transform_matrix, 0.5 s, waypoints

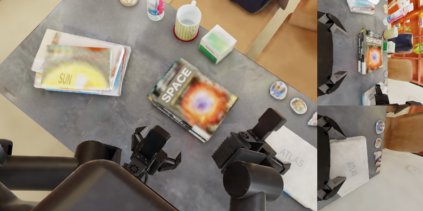R 437 -192 63, 51 -56 -66, -32 -83 46, 107. L 266 81 71, 71 2 -70, 2 -100 0, 107. Camera 161 18 907, 20 16 -97, 62 -79 0
right matrix: 0.799 -0.318 0.510 0.437 0.023 -0.831 -0.555 -0.192 0.600 0.456 -0.657 0.063; gripper: 0.107
left matrix: 0.699 0.018 0.715 0.266 0.010 -1.000 0.016 0.081 0.715 -0.004 -0.699 0.071; gripper: 0.107

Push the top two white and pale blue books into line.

right matrix: 0.787 -0.364 0.498 0.380 -0.018 -0.820 -0.572 -0.195 0.616 0.442 -0.652 0.071
left matrix: 0.700 0.018 0.714 0.266 0.010 -1.000 0.016 0.081 0.714 -0.004 -0.700 0.071
